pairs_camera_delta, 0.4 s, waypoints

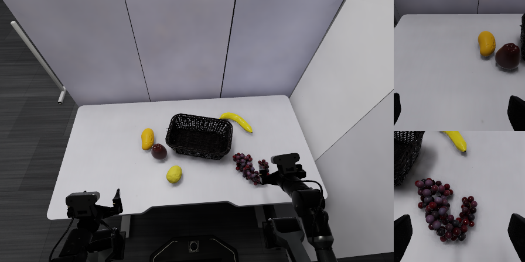R 277 130 766, -5 -26 96, 99 -15 1, 91. L -312 207 698, -10 -44 89, 99 -4 9, 100. Camera 925, 0 -55 -84

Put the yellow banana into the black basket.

R: position x=-11 y=-66 z=+56 rotation rx=-6.4 ry=-0.4 rz=-7.2 grip=-6
